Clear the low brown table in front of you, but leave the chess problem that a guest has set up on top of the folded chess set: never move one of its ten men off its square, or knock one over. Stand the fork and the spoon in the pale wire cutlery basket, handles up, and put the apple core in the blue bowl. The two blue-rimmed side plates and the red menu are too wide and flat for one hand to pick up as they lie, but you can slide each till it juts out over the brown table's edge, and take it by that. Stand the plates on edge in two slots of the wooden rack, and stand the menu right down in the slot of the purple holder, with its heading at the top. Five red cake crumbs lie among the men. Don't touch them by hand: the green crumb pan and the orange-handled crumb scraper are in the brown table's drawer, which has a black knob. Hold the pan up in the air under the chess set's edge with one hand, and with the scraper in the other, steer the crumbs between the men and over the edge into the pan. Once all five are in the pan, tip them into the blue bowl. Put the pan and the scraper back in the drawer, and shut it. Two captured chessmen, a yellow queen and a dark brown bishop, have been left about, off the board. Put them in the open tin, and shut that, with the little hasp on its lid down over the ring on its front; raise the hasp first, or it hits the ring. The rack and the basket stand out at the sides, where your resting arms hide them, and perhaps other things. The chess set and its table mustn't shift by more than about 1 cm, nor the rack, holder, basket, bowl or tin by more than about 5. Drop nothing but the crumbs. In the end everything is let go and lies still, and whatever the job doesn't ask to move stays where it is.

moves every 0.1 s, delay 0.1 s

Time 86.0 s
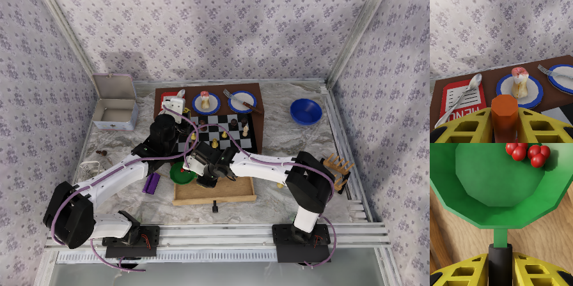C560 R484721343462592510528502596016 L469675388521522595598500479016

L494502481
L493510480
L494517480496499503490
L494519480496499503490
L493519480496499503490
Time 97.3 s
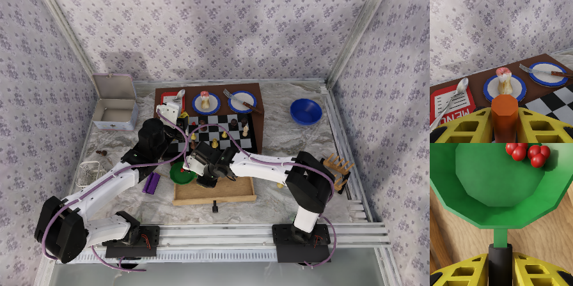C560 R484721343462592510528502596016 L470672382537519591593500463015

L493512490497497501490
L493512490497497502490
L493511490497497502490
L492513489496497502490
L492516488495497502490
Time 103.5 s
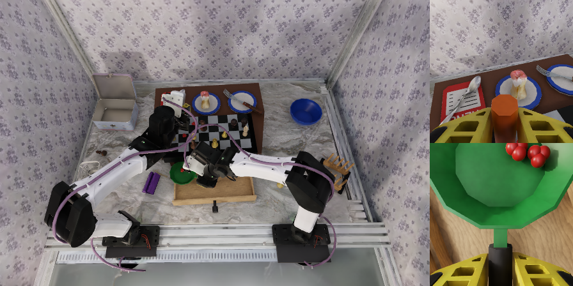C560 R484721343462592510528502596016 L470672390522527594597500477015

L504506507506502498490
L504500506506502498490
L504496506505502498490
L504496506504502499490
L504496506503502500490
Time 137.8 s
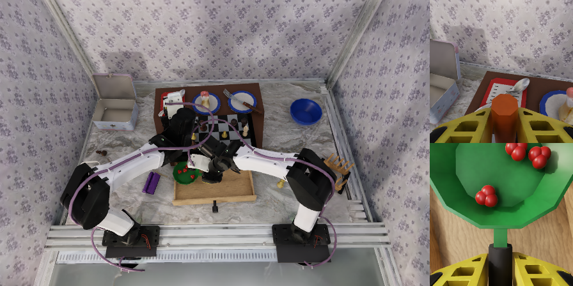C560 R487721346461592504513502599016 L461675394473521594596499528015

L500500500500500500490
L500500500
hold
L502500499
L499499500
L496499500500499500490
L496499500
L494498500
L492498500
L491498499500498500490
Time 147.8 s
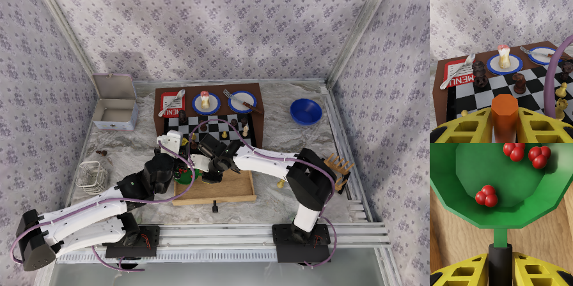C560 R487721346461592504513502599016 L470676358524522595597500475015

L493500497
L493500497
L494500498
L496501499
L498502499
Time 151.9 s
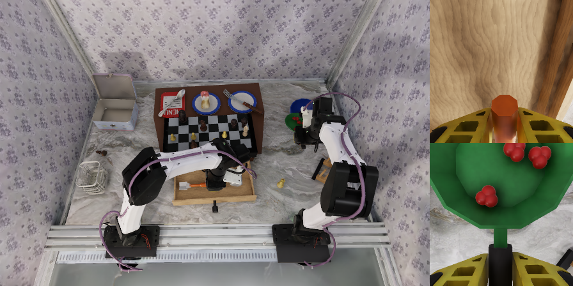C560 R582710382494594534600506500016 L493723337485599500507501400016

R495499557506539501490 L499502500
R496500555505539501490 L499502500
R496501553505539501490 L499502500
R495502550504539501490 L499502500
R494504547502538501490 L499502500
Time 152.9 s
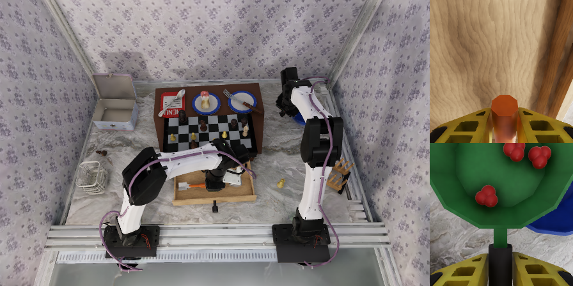C560 R577716419516593534572513432016 L493724337484599499507501400016

R500497494498503497490 L502500502
R499497495499502497490 L502500502
R499496497499501497490 L502500502
R499496499 L502500502
R500496500 L502500502
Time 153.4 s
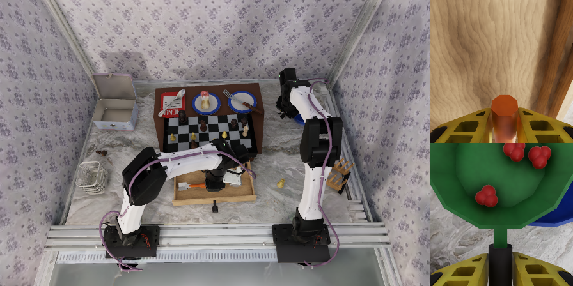C560 R577716418519593531570510429016 L493724337484599499507501400016

R501498500
hold
hold
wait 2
R500497502505499510490 L501509500
R499494504510499519490 L503519500
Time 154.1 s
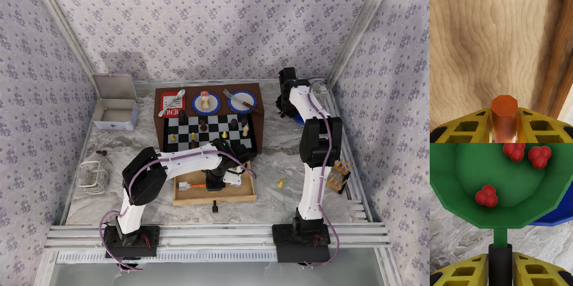C560 R577715418520593531570509429016 L493724337485599500507501400016

R498492504514499527490 L502526499
R499484505518499532490 L500528499
R497476509522498534490 L500522499
R492473512524497535490 L502516499
R489473512524496535490 L502510499
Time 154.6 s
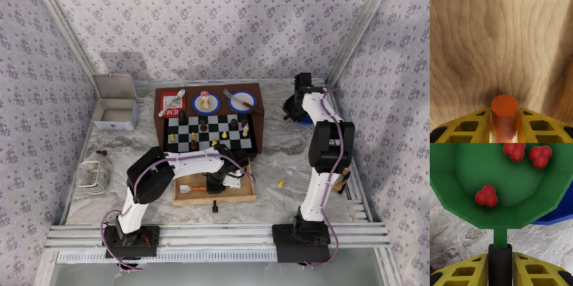C560 R580717415496592540562533429016 L493732337484599499507501400015

R489473512524496535490 L501506499
R491472510525495535490 L500504498
R493470509526495535490 L499503497
R496466508527495534490 L498503497
R497463507527495534490 L497503497
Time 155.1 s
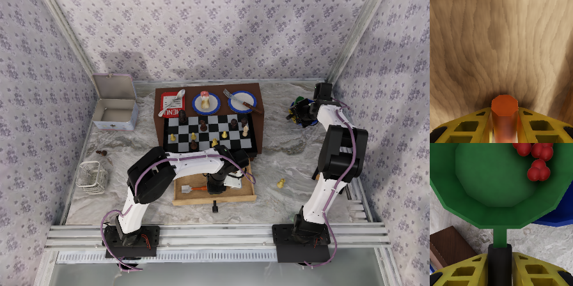C560 R581717414466576555540565435016 L494734338486599500507501400015

R498460505528494533490 L498502497
R500457503529494533490 L499501498
R502459499528493532490
R504461496527493531490
R500465497523492522490
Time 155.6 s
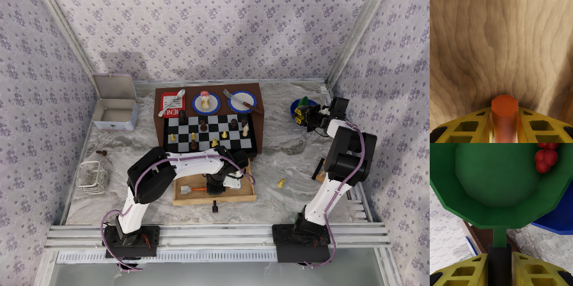C560 R585714414447547570508585449016 L494734337485599500507501400015

R495473497518492514490
R491481497513491507490
R492489495509492505490
R492494493507493504490
R493496493506493503490
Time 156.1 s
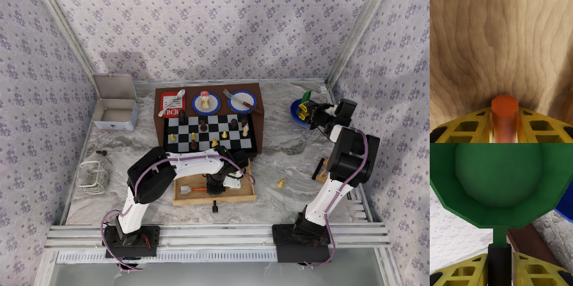C560 R586707416441530575496592461016 L493734337485599500507501400015

R494498493505494503490
R496497496504495501490
R499497497503497501490
R500497499
hold
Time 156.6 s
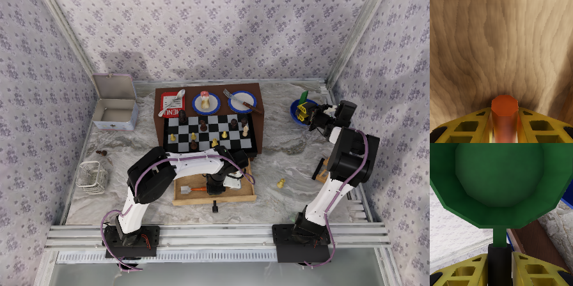C560 R585706414437525573496593464016 L493734337485599500507501400015

hold
R500502500
R500502500
R500502500
R500502500
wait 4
R495508502493500488490 L500500500500501501514
R489514503487501477490 L500500500500501501511
R488513506483502468490 L498485499500500501509
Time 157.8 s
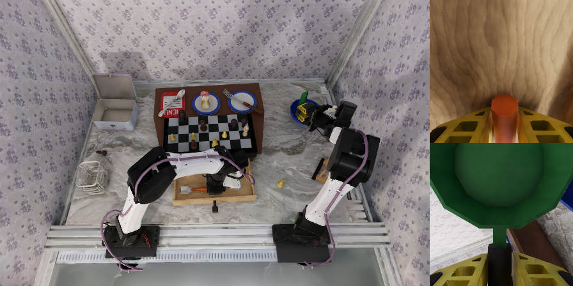C560 R585708414437529572499592462016 L493734337485599500507501400021

R485506508484500463490 L497471500
R489501505484500461490 L495458493503497501500
R496499501483501460490 L495447487507493500500
R500498498483502459490 L489443472516485498474
R503498496482502459490 L485441459523479496474
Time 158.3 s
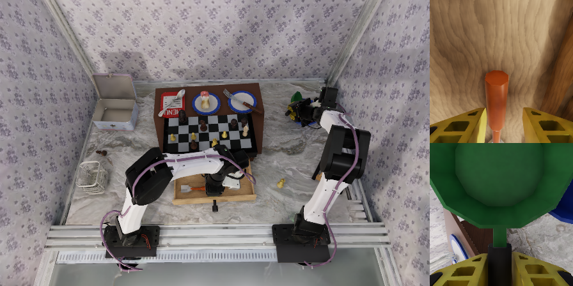C560 R577713418455565562534576445016 L492728335482598502511504401017

R506499494481503459490 L475448453526474493491
R509501492480503459490 L466458456526471491500
R512504489479503459490 L461466466526468487500
R513504486478502460490 L462470474526468483500
R515499480482497463490 L464473480524468478500
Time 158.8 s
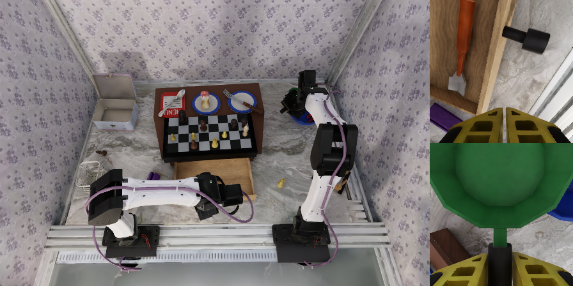C560 R574711420488587548562544435016 L484713314489596526535529411000

R516494475485493465490 L465475485523469475500
R519490461490485472490 L466479491520470471500
R521485454495477478490 L467482495518471469500
R520480443498471484490 L469485500514472466500
R518468446504466488490 L472487503512474464500
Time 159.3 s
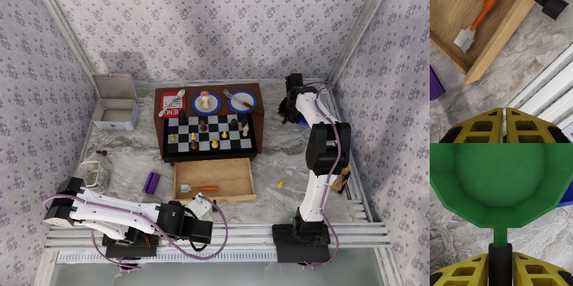C560 R576716408508595531582512444016 L471709304506589546568530433000

R517463454508464491490 L475491506509476464500
R513468455508462493490 L478493507506479464500
R509475454506461494490 L487493508505484474500
R506479452505460495490 L494492509504488483500
R504480451505459496490 L499491509504492490500
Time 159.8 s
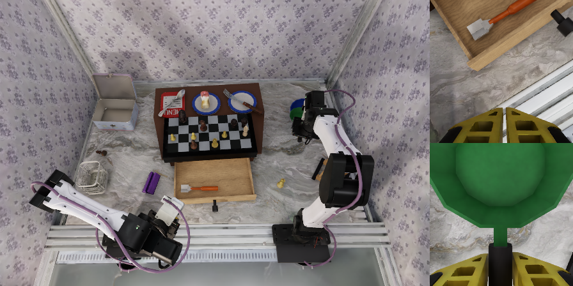C560 R583709386501593536598506481016 L462709302526580554587504451000

R501481448504459496490 L499492508504495494500
R493485446502458496490 L498493507503497496500
R486490444500458497490 L498494507503499497500
R477495445499458498490 L498495505503500498500
R472498445499459499490 L498496504
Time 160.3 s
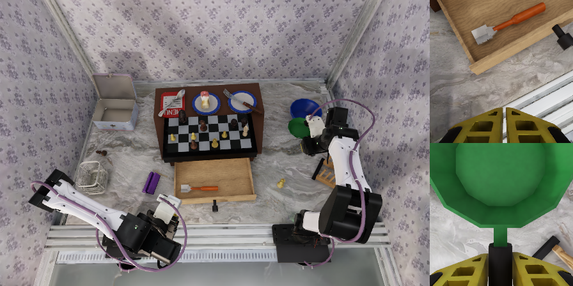C560 R585705368489592538596501526016 L462708303528577557590500457000

R464501446499459500490 L498497503
R459502447498459501490 L499499501
R456503448498460502490
R455504448497461502490
R452505449497463503490
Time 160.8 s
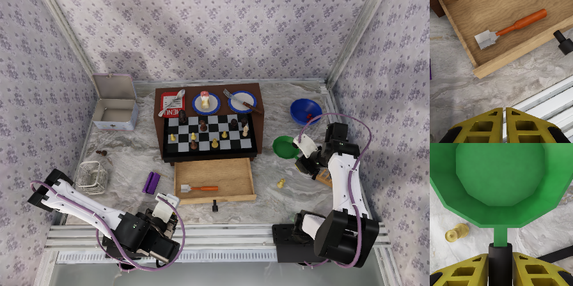C560 R574707352475592530574498567016 L462707305528576559590500457000

R453505451497465503490
R452507456497472503490
R451508462497478503490
R449510472497488503490
R449511482497498503490
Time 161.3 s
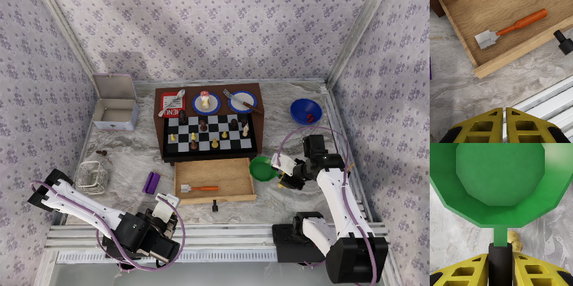C560 R555711338464592516539499592016 L462707305528576559590500457000

R449512494499508502490
R449513504501516502490
R449513511502520502490
R448513516503522502490
R448513517503521501490
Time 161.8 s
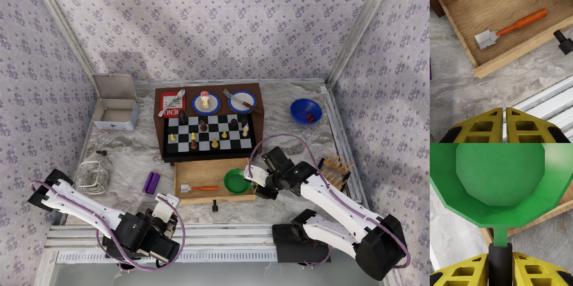C560 R533718331463592510535504594016 L462707305528576559590500457000

R447512516504519502490
R463502516506516503490
R476491518507513505490
R488489515506510504490
R493488511505507503490
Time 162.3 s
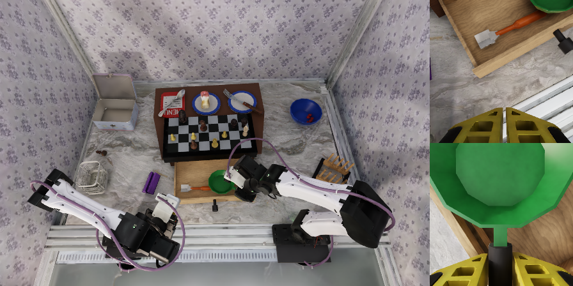C560 R519725332466593513547505588016 L462707304528576559590500457000

R495489509505505502490
R495489508505504502490
R495489507504502502490
R495489506503501502490
R496491505503500502490
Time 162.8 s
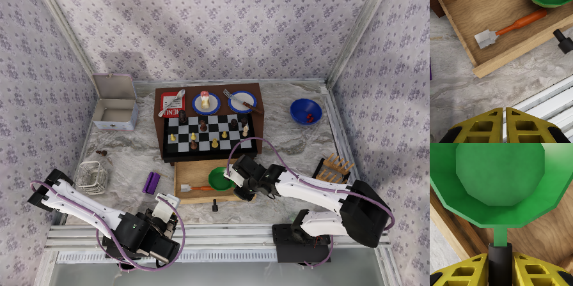C560 R519724334467593517551503586016 L462707304528576559590500456000

R498495502
R500498500
hold
hold
hold
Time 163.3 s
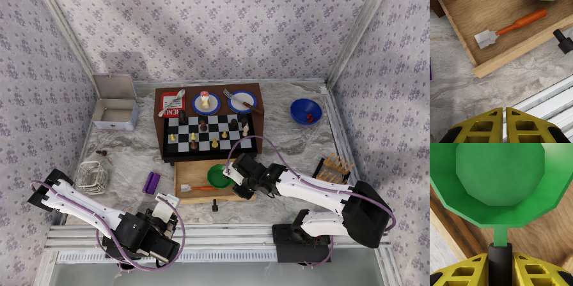C560 R518722335465592519551502586016 L462707304528576559590500456000

hold
R500504507
R499509515
R499513522
R498516525
R497515521
R494513516500498502490
R493513509499498503490
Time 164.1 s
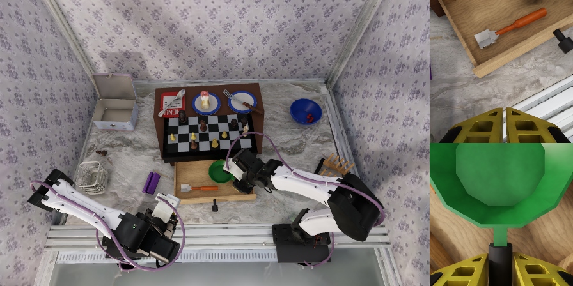C560 R519727342468592521553499585016 L462707304528576559590500456000

R494515504498498503490
R497518500497498502490
R501522498497498501490
R504521496496498500490
R505518496496499499490
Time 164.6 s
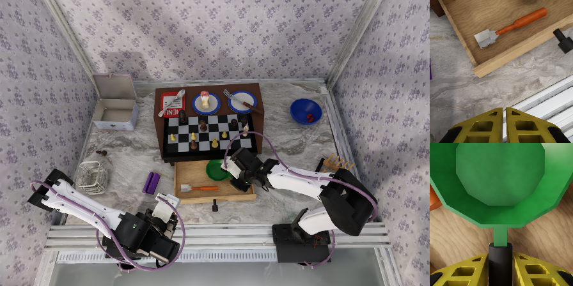C560 R516729345465591523552499585016 L462707304528576559590500456000

R505514496496499499490
R505514495496499499490
R505514495496499499490
R505514495496499499490
R505512495496499499490
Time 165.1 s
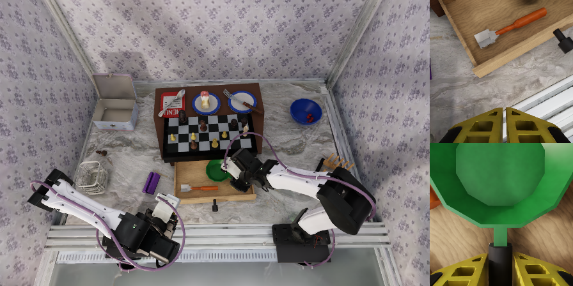C560 R516731345465591522552499585016 L462707304528576559590500456000

R504508495497499499490
R501503496
R500501497
R501501498
R501501499
